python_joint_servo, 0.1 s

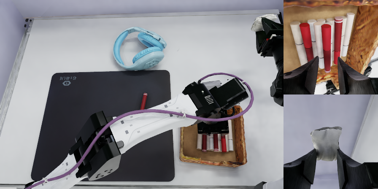R joints -14 99 49 46 -11 90, 502 -359 216, 100 -5 -7, -7 1 -100, 37. L joints -64 142 131 -54 1 -61, 219 -216 55, 17 -37 -92, -8 -93 36, 34. Camera 10 -17 737, 44 5 -89, 2 -100 -4
right.servo_j([-0.252, 1.735, 0.861, 0.809, -0.194, 1.565])
right.gripper.move(0.037)
left.servo_j([-1.120, 2.483, 2.282, -0.950, 0.010, -1.070])
left.gripper.move(0.034)

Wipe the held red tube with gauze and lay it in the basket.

right.gripper.move(0.000)
left.servo_j([-1.104, 2.370, 2.253, -0.955, 0.001, -1.048])
